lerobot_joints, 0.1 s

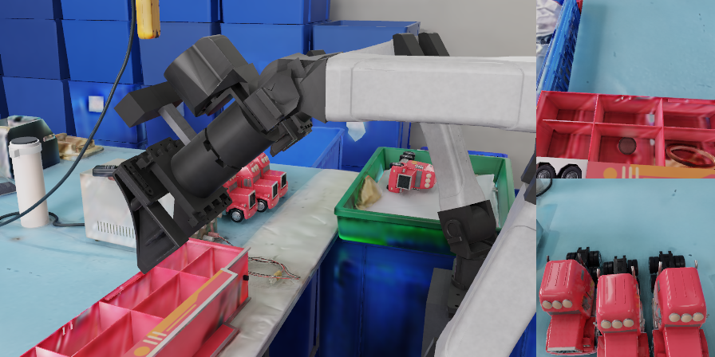R joints -38 117 102 -33 -31 -23, 451 -492 148, 77 5 -64, -1 -100 -9, 70. L joints 0 72 71 -41 -1 -1, 337 234 226, 75 1 -66, 2 -100 0, 74. Camera 20 752 507, 33 -89 -31, -94 -35 0
{"right_j1.pos": -38.0, "right_j2.pos": 117.3, "right_j3.pos": 102.4, "right_j4.pos": -33.1, "right_j5.pos": -30.9, "right_j6.pos": -23.4, "right_grip.pos": 95, "left_j1.pos": 0.5, "left_j2.pos": 71.5, "left_j3.pos": 70.6, "left_j4.pos": -40.6, "left_j5.pos": -0.5, "left_j6.pos": -0.5, "left_grip.pos": 100}

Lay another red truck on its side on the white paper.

{"right_j1.pos": -38.1, "right_j2.pos": 117.7, "right_j3.pos": 103.2, "right_j4.pos": -33.3, "right_j5.pos": -30.9, "right_j6.pos": -23.4, "right_grip.pos": 97, "left_j1.pos": 0.5, "left_j2.pos": 71.5, "left_j3.pos": 70.6, "left_j4.pos": -40.6, "left_j5.pos": -0.5, "left_j6.pos": -0.5, "left_grip.pos": 100}
